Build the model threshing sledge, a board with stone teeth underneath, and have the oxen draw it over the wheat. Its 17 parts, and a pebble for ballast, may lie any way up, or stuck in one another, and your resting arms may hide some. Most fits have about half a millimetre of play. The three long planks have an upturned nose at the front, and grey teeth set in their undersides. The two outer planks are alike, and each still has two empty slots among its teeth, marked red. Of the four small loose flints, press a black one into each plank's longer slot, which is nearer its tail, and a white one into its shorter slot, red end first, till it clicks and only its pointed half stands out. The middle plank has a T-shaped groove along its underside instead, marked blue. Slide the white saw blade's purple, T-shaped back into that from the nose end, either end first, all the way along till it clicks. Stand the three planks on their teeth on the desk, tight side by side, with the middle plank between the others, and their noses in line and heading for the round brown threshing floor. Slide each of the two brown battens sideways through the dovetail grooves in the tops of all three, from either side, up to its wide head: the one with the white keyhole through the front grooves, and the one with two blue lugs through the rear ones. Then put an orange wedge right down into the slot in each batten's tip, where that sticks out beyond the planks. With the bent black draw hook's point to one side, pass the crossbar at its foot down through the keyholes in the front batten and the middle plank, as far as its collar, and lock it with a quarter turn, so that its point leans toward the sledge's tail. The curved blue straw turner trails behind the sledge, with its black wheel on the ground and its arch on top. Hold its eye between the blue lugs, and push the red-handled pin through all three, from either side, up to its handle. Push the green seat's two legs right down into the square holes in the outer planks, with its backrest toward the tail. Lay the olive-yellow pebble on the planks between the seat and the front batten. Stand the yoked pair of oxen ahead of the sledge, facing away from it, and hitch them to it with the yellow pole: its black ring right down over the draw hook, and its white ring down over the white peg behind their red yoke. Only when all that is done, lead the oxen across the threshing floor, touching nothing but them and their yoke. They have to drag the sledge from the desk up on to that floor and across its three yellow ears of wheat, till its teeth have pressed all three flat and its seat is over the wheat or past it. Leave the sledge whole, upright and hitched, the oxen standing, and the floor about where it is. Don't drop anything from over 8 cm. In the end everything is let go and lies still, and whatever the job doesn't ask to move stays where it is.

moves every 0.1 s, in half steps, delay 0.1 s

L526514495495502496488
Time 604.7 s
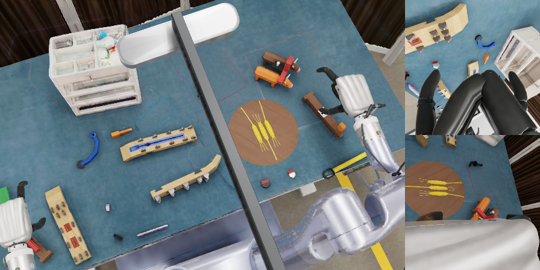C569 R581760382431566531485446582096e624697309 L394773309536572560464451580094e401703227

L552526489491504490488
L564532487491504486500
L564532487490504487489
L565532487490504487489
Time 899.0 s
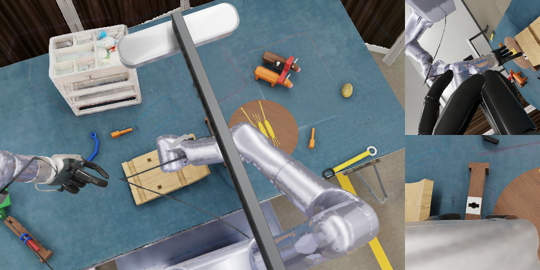C569 R516804361462584538587519545037e530715330 L443752319598519499484584551054e399692257

hold
R525488514500490504500 L486506509504498512495
R548474530501478507500 L471514519507498525495
R554472537504480506500 L471512519507500525500
R551472533505478504500 L473512519507500525500
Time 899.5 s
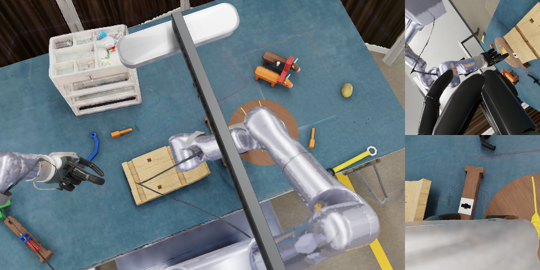C569 R524800366454582533580522557037e542710338 L438755322594533502471579554054e399689257

R550470535504472506500 L468516522510498530500
R545474533505480504500 L474512517507500525500
R544472530506478502500 L475512520509502527500
R543466532507468503500 L473516530511502532500
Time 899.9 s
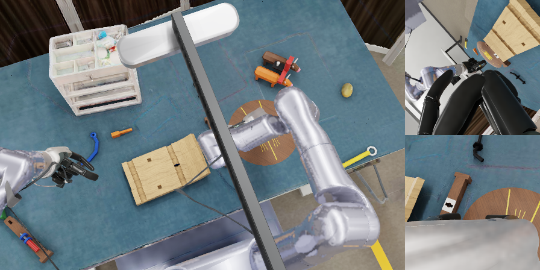C569 R532795371447580527569522569037e555704344 L433757326587548506457570557054e399687259

R535474527508480501500 L484510519508504523500
R529476520509480499500 L492510520508506523500
R532468523511470500500 L489516528511506530500
R543460532516468498500 L500514537514514534500
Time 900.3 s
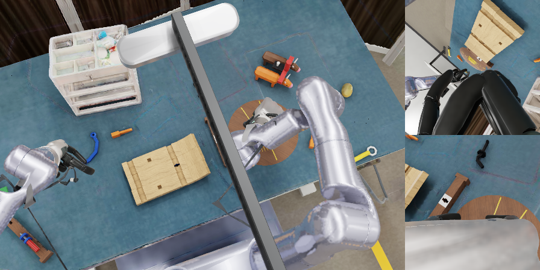C569 R539788377442578522554517583037e566697346 L429760332576564508446556563054e401686264

R536460528516468498500 L509514536514518534500
R533462524517466496500 L526512538513522531500
R535460527517468496500 L536512538512526529500
R534466518517468496500 L549510539514528525500
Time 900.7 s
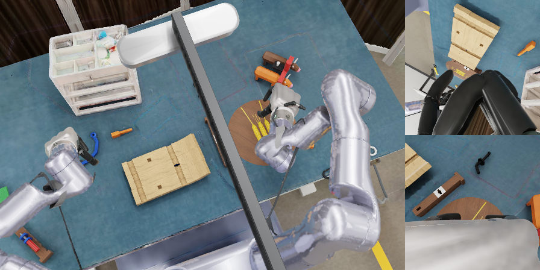C569 R546780382439578517532505594037e578690345 L432762340561579506445536576054e405687273

R532468511519468497500e561486483 L557508536513530522500
R530476499519468495500e559498481 L561506535511532522500
R530476495521470496500 L562506538511532522500
R530480489521470496500 L562506538513530522500
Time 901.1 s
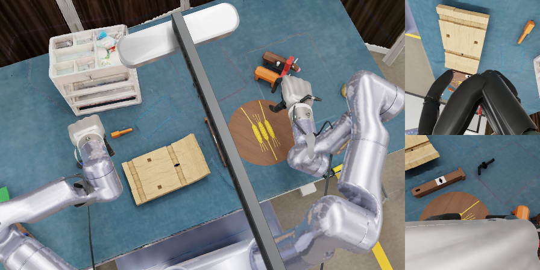C569 R552775383438577514510490599037e589688342 L443764348547588502458520588054e412690284

R531482487521470496500 L563506536513530522500
R530484484523472496500 L563506536511532522500
R529482481525472497500 L563506536511532522500
R528484479523472496500 L561506537511530522500
